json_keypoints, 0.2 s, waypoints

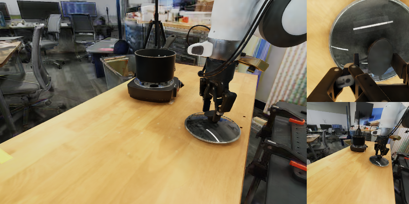R 376 101 56, 1 0 -100, -78 62 0, 55. Camera 245 587 331, 52 -73 -45, -81 -59 1
{"arm": {"points": [374.8, 100.2, 175.5, 405.0, 77.2, 55.6, 346.1, 124.1, 55.4]}}

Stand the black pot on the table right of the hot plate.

{"arm": {"points": [375.8, 99.7, 219.0, 405.6, 76.3, 99.1, 347.2, 123.1, 98.9]}}
